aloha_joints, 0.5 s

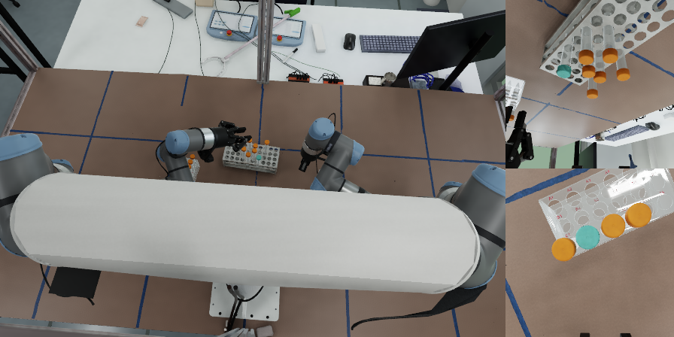R joints 39 -61 106 -91 116 174, 454 -201 139, 3 7 -100, -93 37 0, 29. L joints -34 -119 -101 -148 -95 -204, 505 45 273, 47 -69 -54, 83 56 0, 36. Camera -151 -27 1394, 42 3 -91, 7 -100 0
[-0.600, -2.076, -1.760, -2.590, -1.650, -3.561, 0.41, 0.683, -1.071, 1.849, -1.596, 2.027, 3.031, 0.33]

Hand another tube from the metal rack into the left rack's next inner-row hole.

[-0.600, -2.076, -1.760, -2.590, -1.650, -3.561, 0.41, 0.721, -0.625, 1.382, -1.619, 2.093, 2.631, 0.33]
